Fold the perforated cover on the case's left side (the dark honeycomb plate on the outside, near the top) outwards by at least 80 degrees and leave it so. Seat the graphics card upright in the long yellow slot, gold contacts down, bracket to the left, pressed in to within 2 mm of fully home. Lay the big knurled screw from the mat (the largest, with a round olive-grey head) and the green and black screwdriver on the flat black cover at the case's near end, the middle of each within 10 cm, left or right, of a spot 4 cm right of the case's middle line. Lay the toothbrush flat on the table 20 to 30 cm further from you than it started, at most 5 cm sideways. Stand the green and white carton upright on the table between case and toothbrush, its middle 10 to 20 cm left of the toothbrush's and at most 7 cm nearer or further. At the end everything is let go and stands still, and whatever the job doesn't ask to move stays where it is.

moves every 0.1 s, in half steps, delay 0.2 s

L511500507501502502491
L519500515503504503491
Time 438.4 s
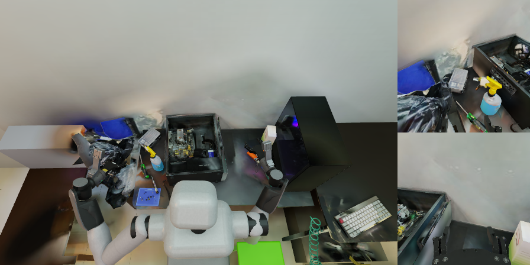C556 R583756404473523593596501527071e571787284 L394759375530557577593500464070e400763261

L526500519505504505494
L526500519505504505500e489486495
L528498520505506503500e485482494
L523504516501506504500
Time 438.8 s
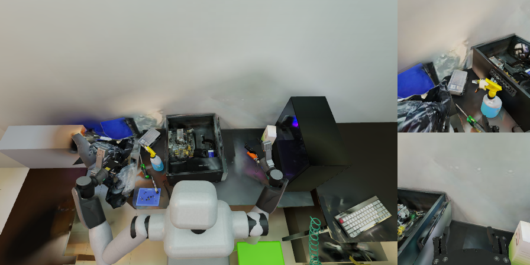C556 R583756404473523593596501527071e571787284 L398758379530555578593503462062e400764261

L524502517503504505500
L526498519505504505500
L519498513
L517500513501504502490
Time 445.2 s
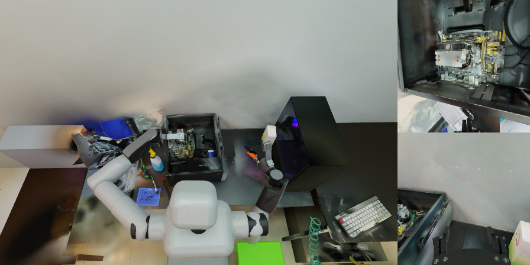C556 R583756404473523593596501527071e571787284 L445783420498591542508542410000e394720331

L502504501
hold
hold
hold
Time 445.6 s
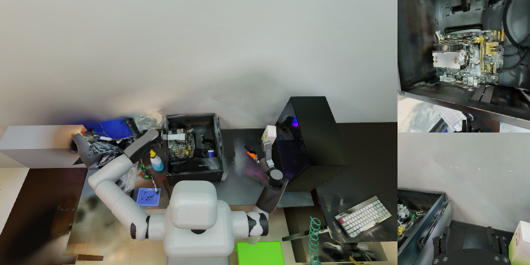C556 R583756404473523593596501527071e571787284 L446784420497591541507541409000e395721331

L504500501
L508500500
L506500500
L506500502
L508500500
L506498500
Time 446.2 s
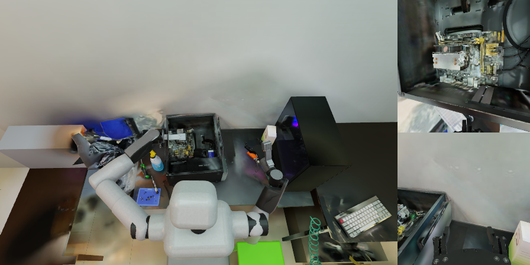C556 R583756404473523593596501527071e571787284 L447784420497591541507541409000e396721332

L506498502
L508500500
L506500500e501488502
L504500499e501486502
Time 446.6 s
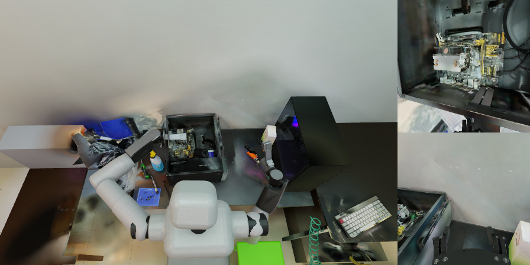C556 R583756404473523593596501527071e571787284 L449784420497591541507542409000e396720333

L506498502
L506498502
L508500500
L500500500
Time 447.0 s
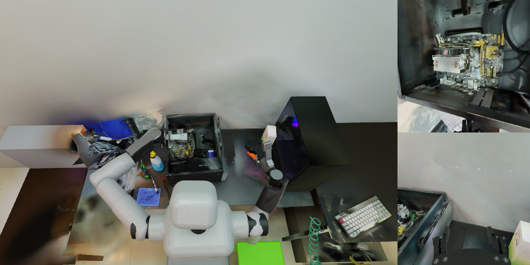C556 R583756404473523593596501527071e571787284 L449784420497591541508541409000e397719333

hold
hold
hold
hold
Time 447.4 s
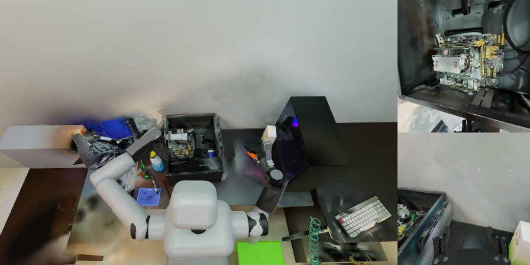C556 R583756404473523593596501527071e571787284 L449784420497591541507541409000e397719333

L501508496
L500514492
L500518492
L501516496
L501514498
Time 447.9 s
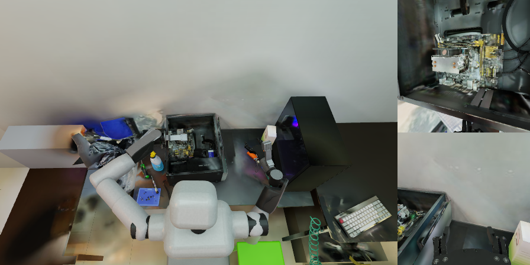C556 R583756404473523593596501527071e571787284 L449786419497591542507542409000e396720333

L501512498
L495512497
L491510495
L485510494
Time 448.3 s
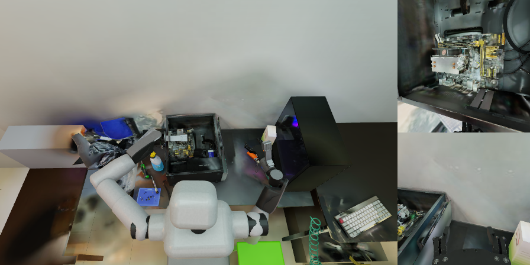C556 R583756404473523593596501527071e571787284 L449786420497590543507543410000e396720332

L481510493
L479510492
L482510491
L482512491
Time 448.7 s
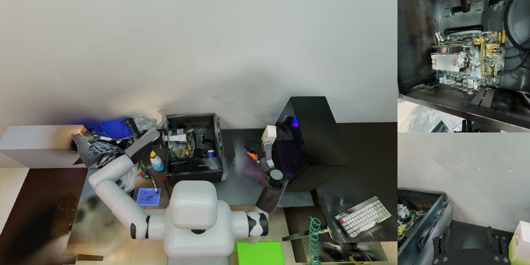C556 R583756404473523593596501527071e571787284 L447786420497590543507543410000e395720331

L486514492
L491512494
L493514494
L491514494
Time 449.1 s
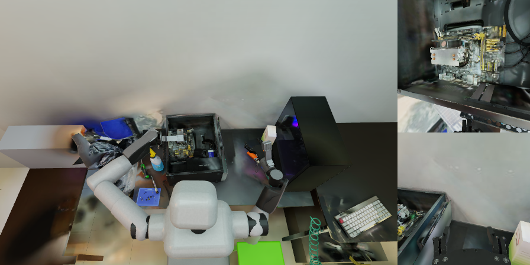C556 R583756404473523593596501527071e571787284 L444787420497590543507543410000e394720330

L491516494
L494516492
L496518493
L498518493
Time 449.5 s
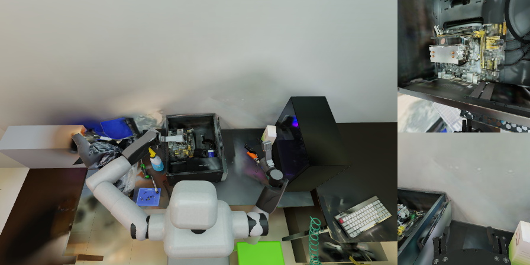C556 R583756404473523593596501527071e571787284 L442788420497590543508543410000e393721329

L500518494
L500518492
L504518493
L506520493
